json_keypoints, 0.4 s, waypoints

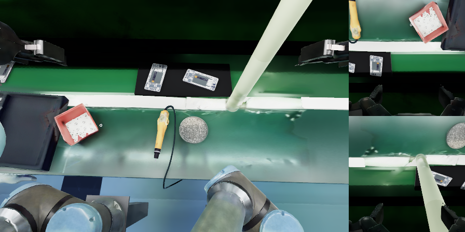R 373 -318 454, 49 0 -87, 1 100 1, 88. L 371 322 444, 46 0 -89, 0 100 1, 87. Camera 77 2 783, 41 2 -91, 3 -100 -1
{"right": {"points": [314.4, -318.3, 558.5, 372.3, -372.1, 453.4, 373.3, -264.5, 453.9]}, "left": {"points": [315.7, 321.7, 550.6, 371.0, 375.8, 444.3, 370.7, 268.4, 443.7]}}

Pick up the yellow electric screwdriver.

{"right": {"points": [330.6, -281.9, 528.0, 378.3, -327.6, 414.3, 378.7, -220.3, 422.2]}}
